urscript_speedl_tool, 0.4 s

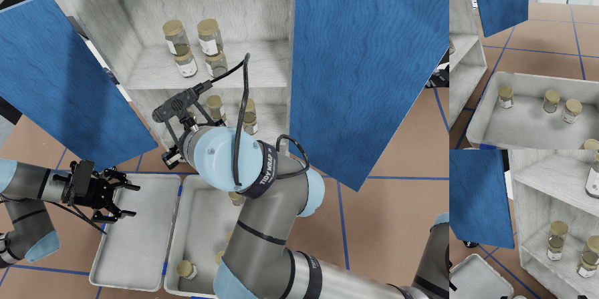R -171 485 341, -42 69 59, 82 0 58, 72. L -367 650 270, 71 71 1, 2 0 -100, 72. Camera 923, -15 84 53, 98 18 0

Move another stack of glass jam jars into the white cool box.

speedl(in_tool([0.222, 0.138, -0.057, -0.53, -0.01, 0.50]), a=5) # right
rq_move(47) # right
speedl(in_tool([0.000, 0.000, 0.000, 0.00, 0.00, 0.00]), a=5) # left
rq_move(45) # left
